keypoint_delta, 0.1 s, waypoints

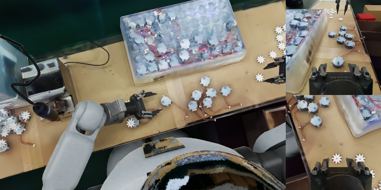R 472 966 272, -30 95 4, 13 0 99, 48. L 59 977 168, 77 57 28, 33 1 -94, 61. Camera 1014, 0 98 20, 100 0 0

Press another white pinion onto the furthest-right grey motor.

R500501500498498495500499503 L500501500502499495499499503
